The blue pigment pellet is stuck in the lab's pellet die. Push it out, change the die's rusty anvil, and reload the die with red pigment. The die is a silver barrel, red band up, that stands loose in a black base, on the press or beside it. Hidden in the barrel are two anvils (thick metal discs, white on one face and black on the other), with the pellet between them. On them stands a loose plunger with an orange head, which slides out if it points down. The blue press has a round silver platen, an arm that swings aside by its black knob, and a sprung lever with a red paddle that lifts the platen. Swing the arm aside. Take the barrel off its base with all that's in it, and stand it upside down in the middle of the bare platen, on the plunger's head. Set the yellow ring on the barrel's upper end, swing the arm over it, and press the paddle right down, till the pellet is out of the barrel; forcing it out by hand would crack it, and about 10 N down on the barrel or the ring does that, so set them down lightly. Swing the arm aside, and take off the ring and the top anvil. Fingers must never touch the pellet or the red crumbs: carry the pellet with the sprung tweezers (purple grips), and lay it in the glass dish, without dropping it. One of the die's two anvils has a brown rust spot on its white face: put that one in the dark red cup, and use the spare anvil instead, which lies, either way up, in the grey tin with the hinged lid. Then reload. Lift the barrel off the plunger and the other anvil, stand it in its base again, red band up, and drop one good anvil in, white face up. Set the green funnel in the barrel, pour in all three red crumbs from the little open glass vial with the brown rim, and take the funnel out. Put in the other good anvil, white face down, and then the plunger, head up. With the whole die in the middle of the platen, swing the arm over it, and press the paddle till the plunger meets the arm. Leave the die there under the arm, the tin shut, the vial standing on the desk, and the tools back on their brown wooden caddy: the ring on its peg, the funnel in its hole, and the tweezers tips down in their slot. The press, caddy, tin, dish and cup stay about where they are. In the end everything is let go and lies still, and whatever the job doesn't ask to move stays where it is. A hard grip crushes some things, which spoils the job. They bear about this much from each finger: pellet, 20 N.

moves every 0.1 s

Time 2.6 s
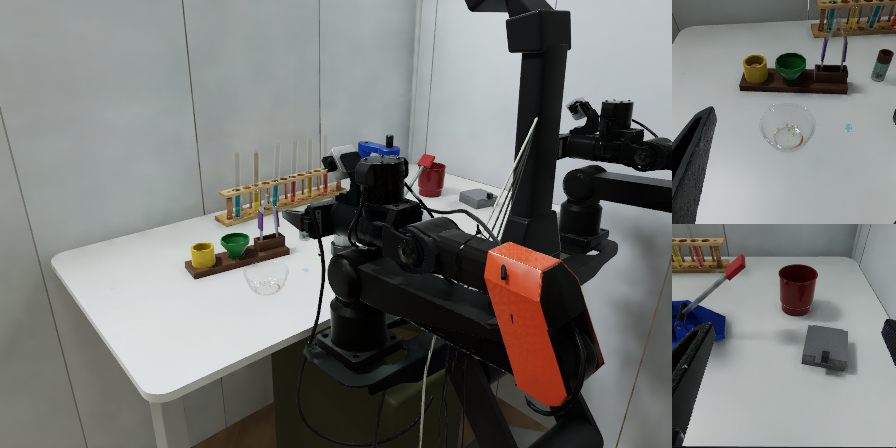C523 R615569543440509579579495561094 L489573441438508578578502562095

L496491505499500499460
L493481510498500499460
L485475519496500497463
L479472526494499496482
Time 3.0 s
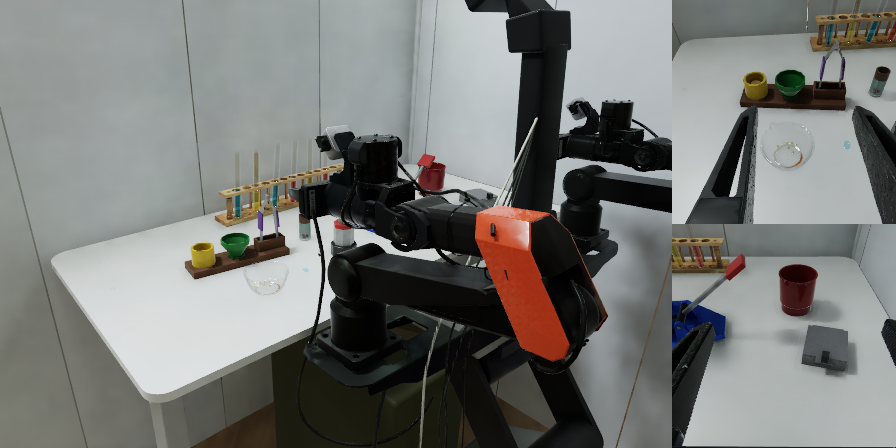C523 R615569543440509579579495561094 L486564445439508579579502561047

L476480531493500495494
L471488529492497494500
L475494528493498494500
L483496535494504495500
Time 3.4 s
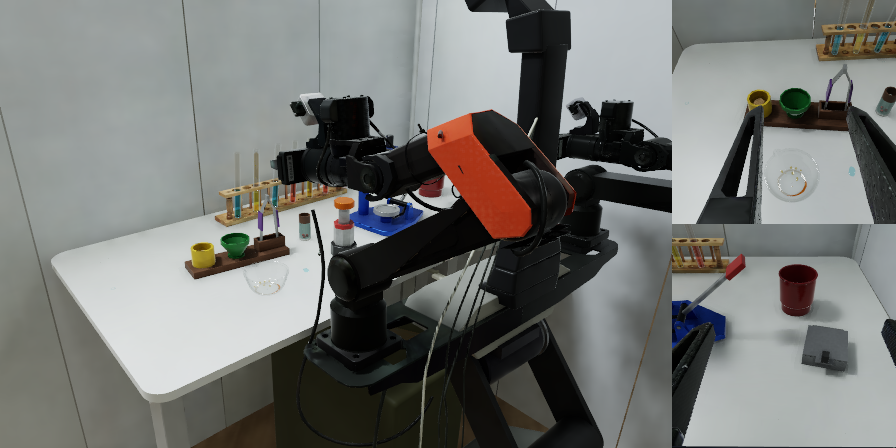C523 R615569543440509579579495561094 L477557455438514577578502563044

L484499538493504495500
L486501531494502495500
L498503534494504495500
L506503537493505495500
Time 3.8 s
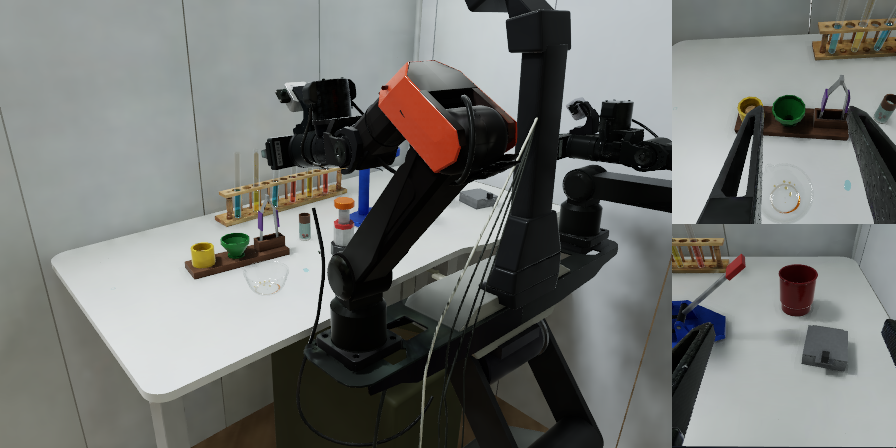C523 R615569543440509579579495561094 L473557464438521576578502563044

L511501534495508496500
L516503532495507497500
L519504532494506497500
L525502536495509497500
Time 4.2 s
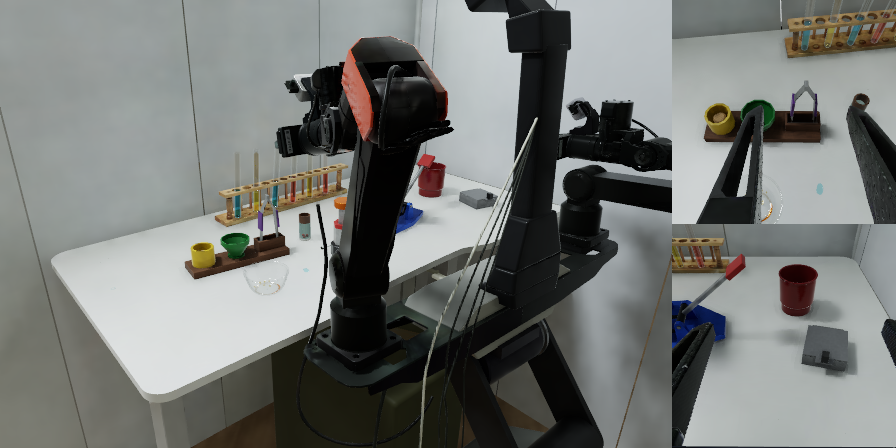C523 R615569543440509579579495561094 L479556477446528579583501556044

L526504534494507497500
L528504533494506497500
L531503535495508498500
L521503524496506499500
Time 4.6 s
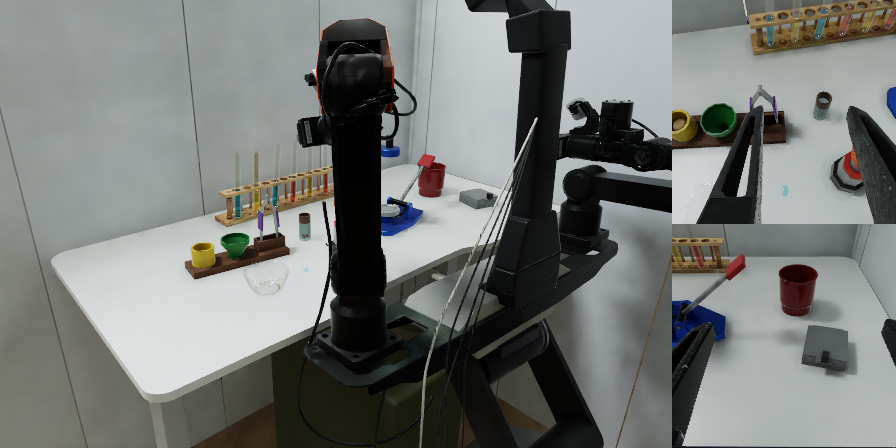C523 R615569543440509579579495561094 L488556488452533581586501550044

L520505522496504499500
L523504525496503498500
L530502531496506498500
L521505522495505500500
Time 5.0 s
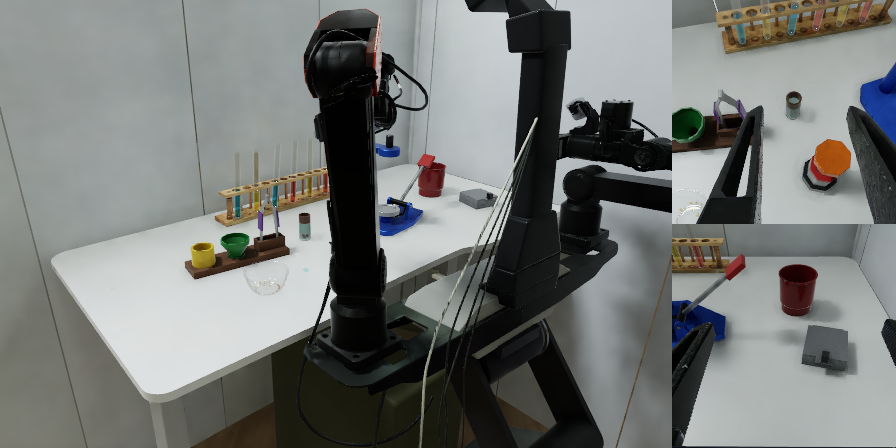C523 R615569543440509579579495561094 L496556497457537582589500546044

L520505521496503500500
L523504524496503499500
L529503530496505498500
L520505521496503500500
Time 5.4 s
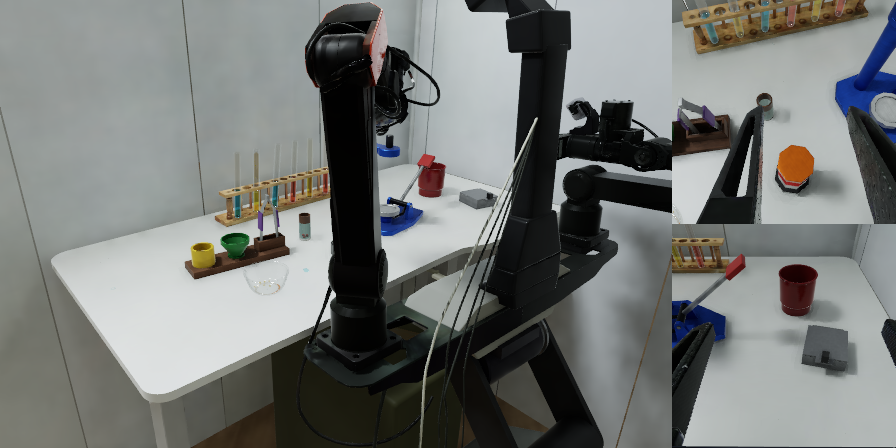C523 R615569543440509579579495561094 L504556505461540583590500543044

L520505520496502500500
L524505524496503499500
L529503529497504499500
L520506520497502500500
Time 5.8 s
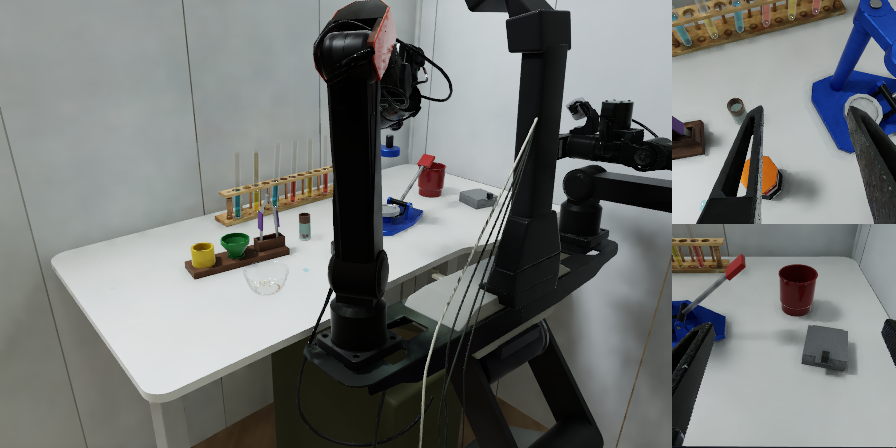C523 R615569543440509579579495561094 L512556513464543583592499540044

L520507520497502500500
L524506524496503500500
L529504529497503499500
L520507519497502500500
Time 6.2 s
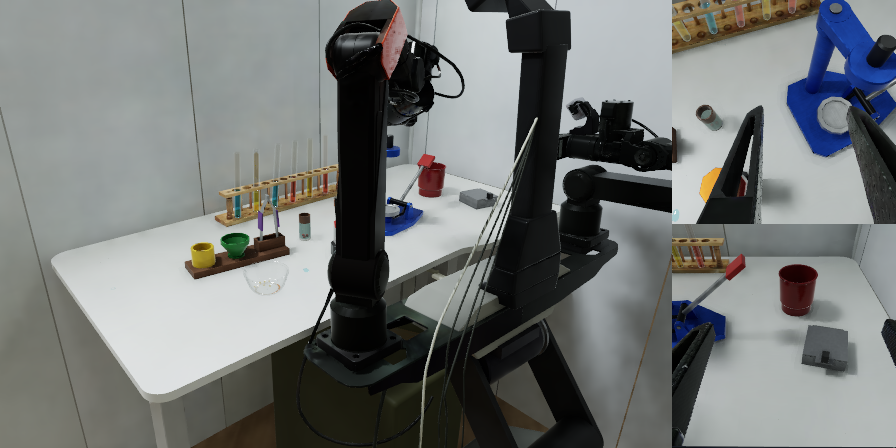C523 R615569543440509579579495561094 L521557521467546583593499537044

L520508519497502501500
L520506520497502501500
L522503522498502499500
L518508517497501500500
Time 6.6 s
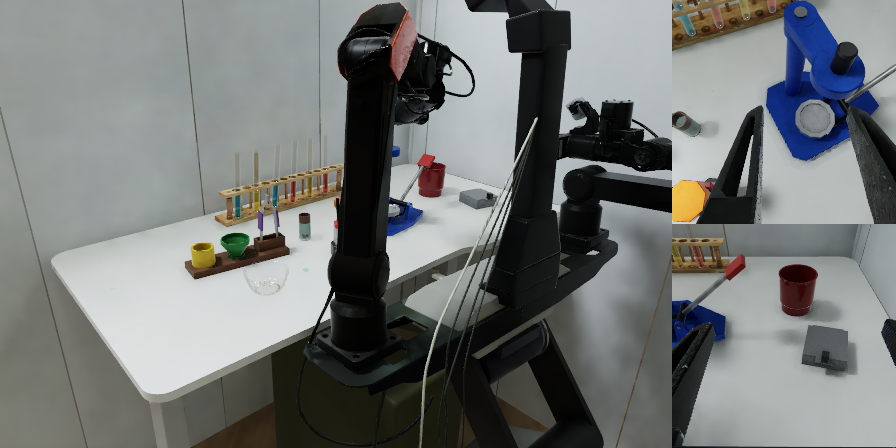C523 R615569543440509579579495561094 L528557527469547583594499535044

L513507513
L511506511498501501500
L509504510
L508503508
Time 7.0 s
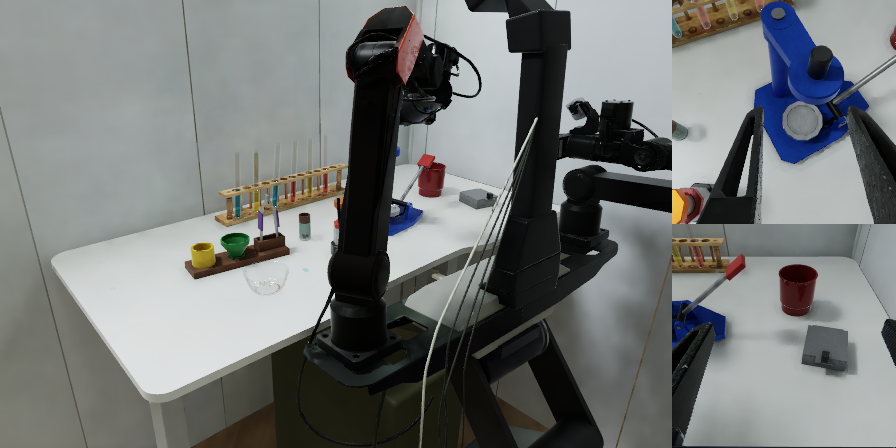C523 R615569543440509579579495561094 L532558530470548582594500534044

L507503507499501500500
L506503507
L506503507
L506503507
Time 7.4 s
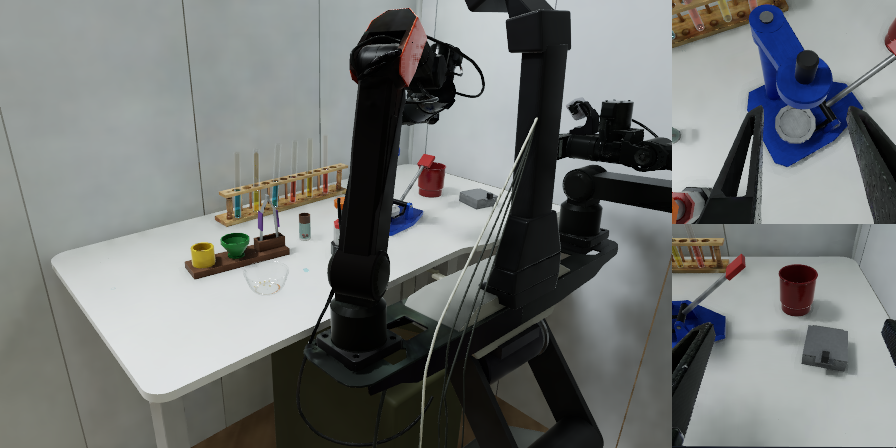C523 R615569543440509579579495561094 L534558533471548582594500534044

L505503506498500500500
L503503504
L501502502
L500502501
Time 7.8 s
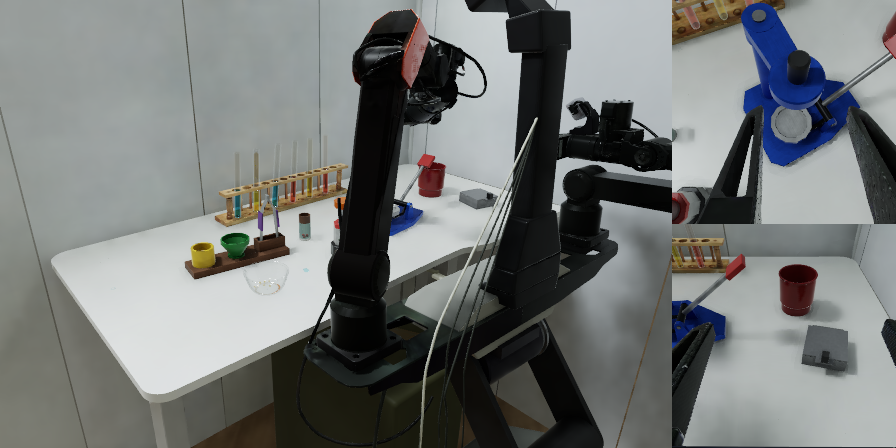C523 R615569543440509579579495561094 L535559533471550582594500534044

hold
hold
hold
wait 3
L497504506
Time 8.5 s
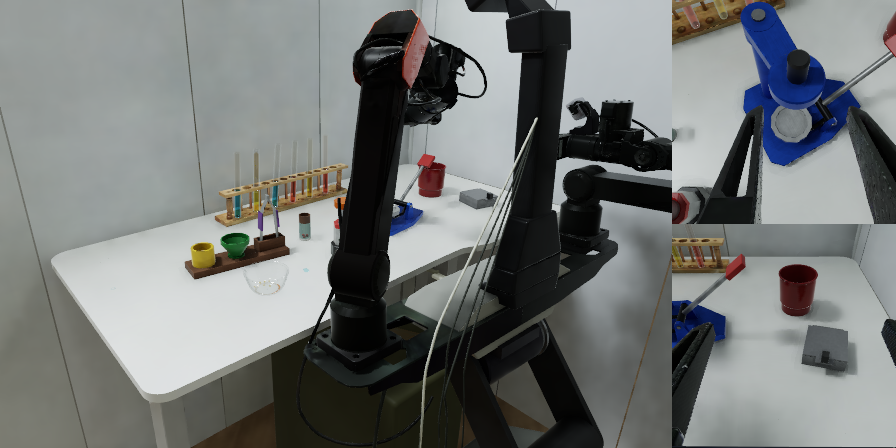C523 R615569543440509579579495561094 L535559534471550582594500534044

L495509511
L493516518
L491521522
L490524524
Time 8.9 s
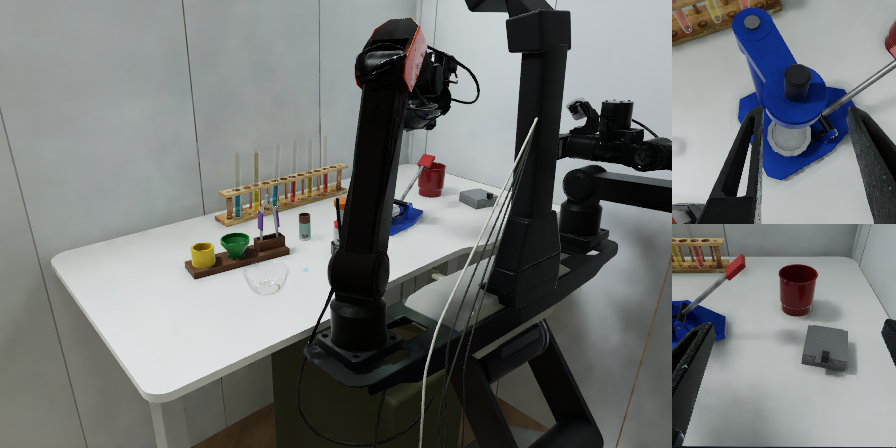C523 R615569543440509579579495561094 L534563539472550582594499533044

L490525525
L491522521
L492519518
L495513512
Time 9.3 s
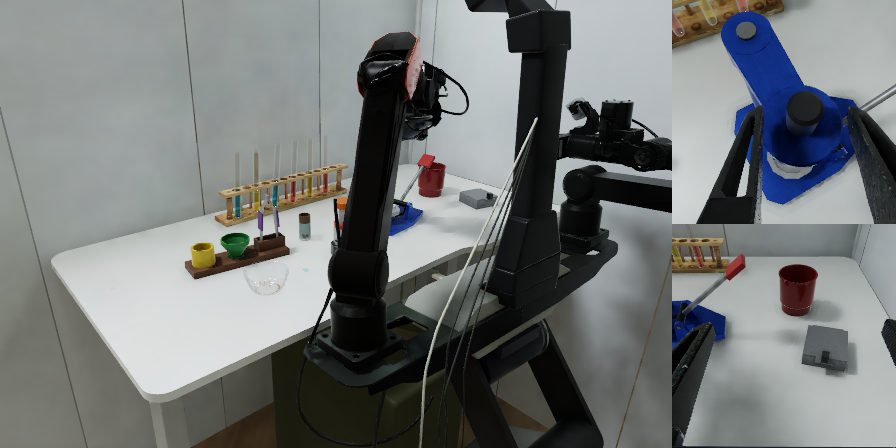C523 R615569543440509579579495561094 L531571547471550582594500533044

L496508508
L498504504500501500475
L499500503501500500475
L499499501501500500487
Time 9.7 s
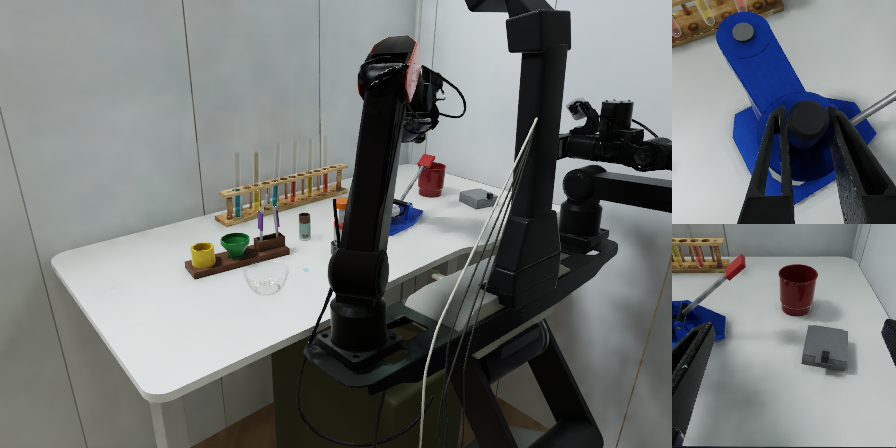C523 R615569543440509579579495561094 L531573549471550582594500533020

hold
hold
hold
hold
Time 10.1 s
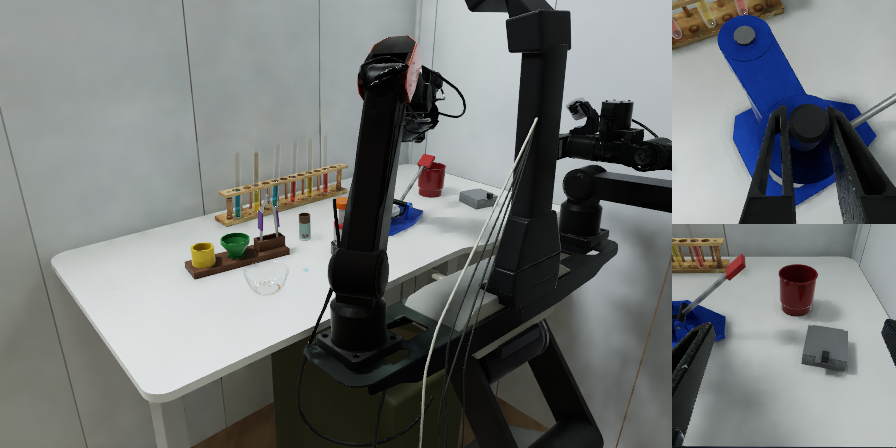C523 R615569543440509579579495561094 L530572549471550582594500533020

L495499496500504500500
L490499491500509500500
L480500486499513500500
L472497484500515500500
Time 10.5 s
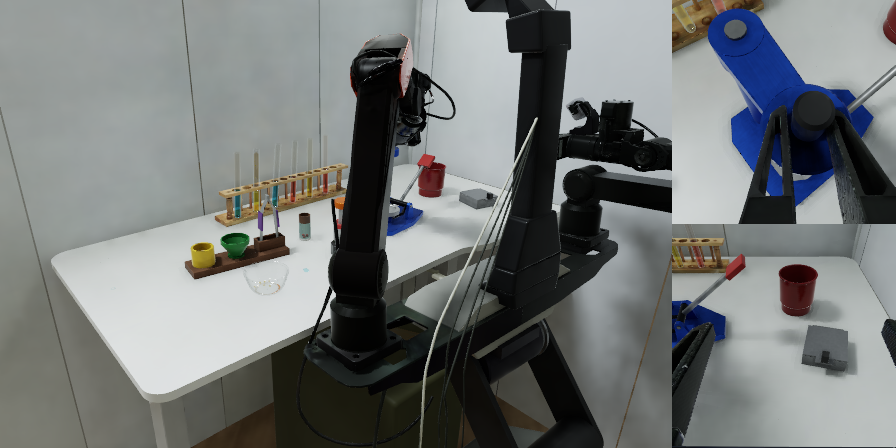C523 R615569543440509579579495561094 L529574546487551585599500515020

L463496485500514500500
L459496489501513500500
L458496496501513501500
L459498501500513501500
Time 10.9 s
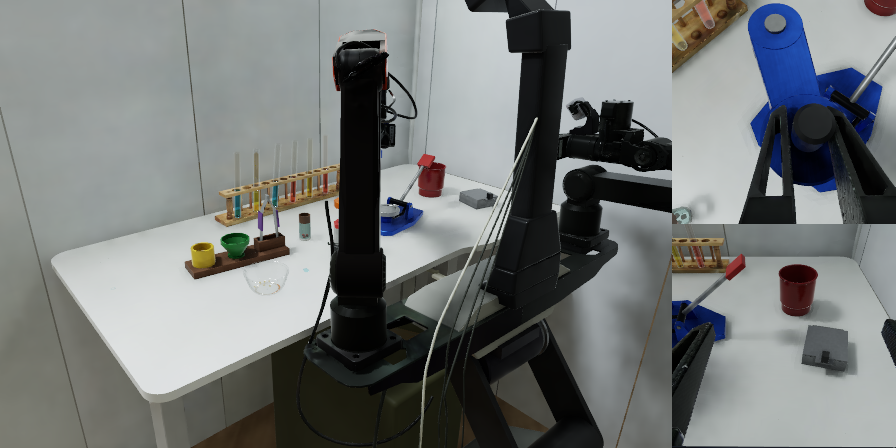C523 R615569543440509579579495561094 L520573543507550586600500492020

L460499508500514500500
L463500511499512500500
L471500510500506500500
L479503510499505500500
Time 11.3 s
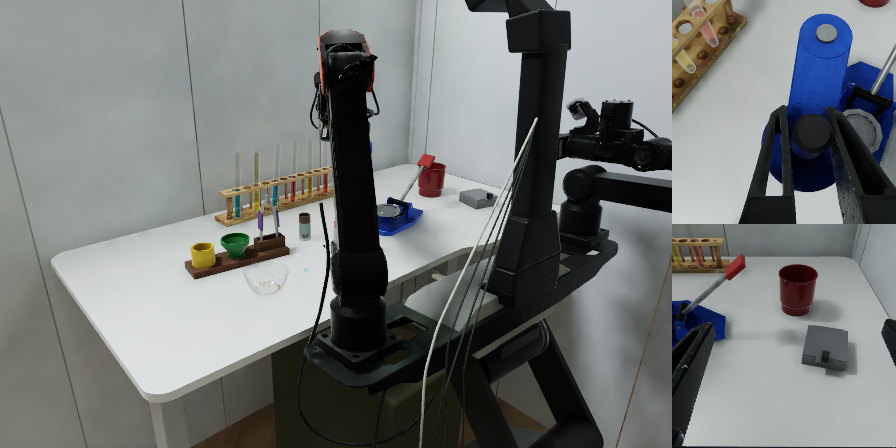C523 R615569543440509579579495561094 L509572546525549583596500471020

L485503510499507500500
L485503511499506500500
L486504510499504500500
L489504507499503500500
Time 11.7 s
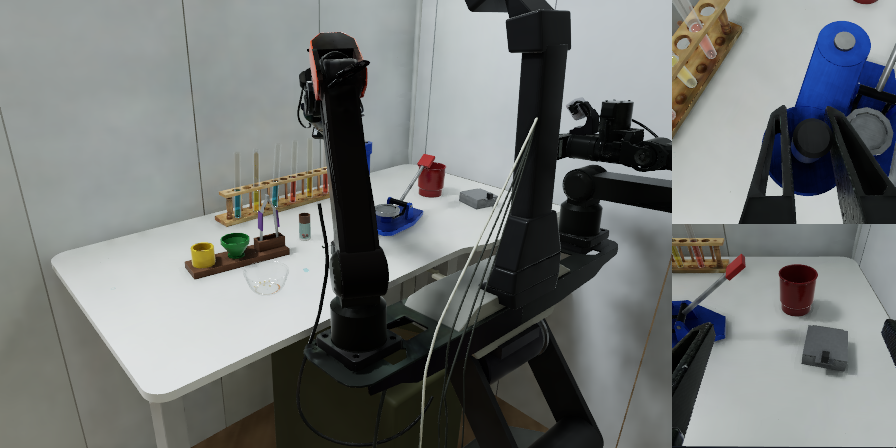C523 R615569543440509579579495561094 L505572550533549580592500462020

L491504506499503500500
L492504506499503500500
L492504507499503500500
L492504507499504500500
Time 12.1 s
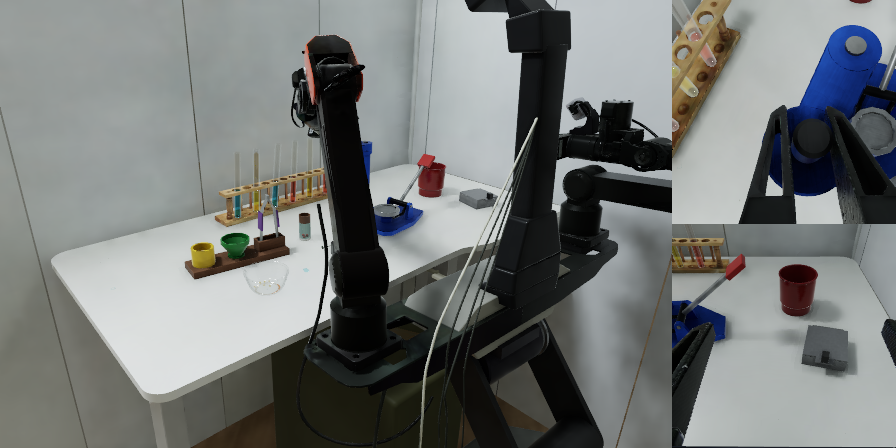C523 R615569543440509579579495561094 L503572552538549578590501456020

L494504504
L495504502
L496503500
L497503500
